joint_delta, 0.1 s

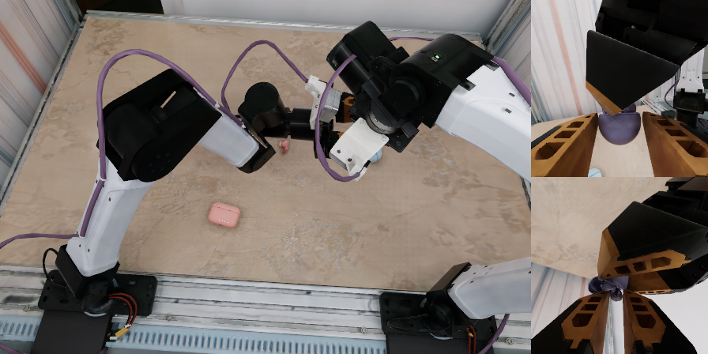R joints 43 80 77 -69 29 -105, 268 -167 224, 52 -18 -83, 56 81 17, 15. L joints -45 129 65 83 52 -13, 267 -155 201, -16 -97 20, -99 14 -9, 49. Camera -125 8 716, 48 1 -87, 6 -100 2

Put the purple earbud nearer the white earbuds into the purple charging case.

R500500500500500499498 L500500500500500500496
